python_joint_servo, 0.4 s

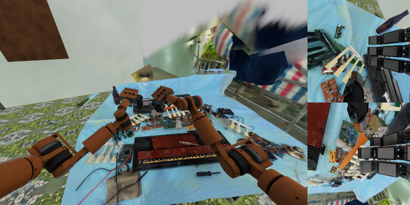R joints 163 -102 -105 -44 13 38 -35, 757 -81 153, -9 -47 -88, -89 43 -14, 13, tips -138 -57 126, -143 -99 117, -84 -96 111, -64 -121 100. L joints -144 -93 -48 53 -137 34 -62, 803 154 137, -12 5 -99, 71 71 -5, 49, tips -133 60 128, -145 117 126, -119 142 126, -94 166 116. Torso joints 358. Base. Camera 79 0 609, 86 0 -50, 0 -100 -1
right.servo_j([2.840, -1.786, -1.839, -0.768, 0.223, 0.656, -0.602])
right.gripper.move(0.013)
right.move_thumb(-0.138, -0.057, 0.126)
right.move_index(-0.143, -0.099, 0.117)
right.move_middle(-0.084, -0.096, 0.111)
right.move_ring(-0.064, -0.121, 0.100)
left.servo_j([-2.517, -1.624, -0.844, 0.926, -2.388, 0.601, -1.079])
left.gripper.move(0.049)
left.move_thumb(-0.133, 0.060, 0.128)
left.move_index(-0.145, 0.117, 0.126)
left.move_middle(-0.119, 0.142, 0.126)
left.move_ring(-0.094, 0.166, 0.116)
torso.move(0.358)
base.move(0.000, 0.000, 0.000)

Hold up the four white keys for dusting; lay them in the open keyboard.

right.gripper.move(0.011)
right.move_thumb(-0.138, -0.058, 0.125)
right.move_index(-0.143, -0.100, 0.118)
right.move_ring(-0.063, -0.121, 0.099)
left.move_thumb(-0.132, 0.061, 0.128)
left.move_index(-0.145, 0.116, 0.126)
left.move_ring(-0.093, 0.166, 0.116)
base.move(0.011, 0.017, 0.033)
